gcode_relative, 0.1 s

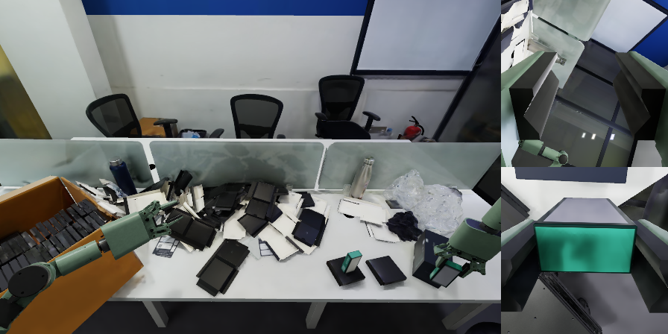R 486 -647 152, -1 0 -100, -55 -83 1, 46. L 584 242 305, 69 -72 -8, 38 27 89, 35. Base. Camera 99 -1 821, 82 0 -58, 1 -100 0

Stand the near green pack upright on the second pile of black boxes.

T1 G91 G1 X10.2 Y16.9 Z3.6 A0.2 B-0.1 C6.2 S42.8
T2 G91 G1 X0.0 Y0.0 Z0.0 A0.0 B0.0 C0.0 S36.2
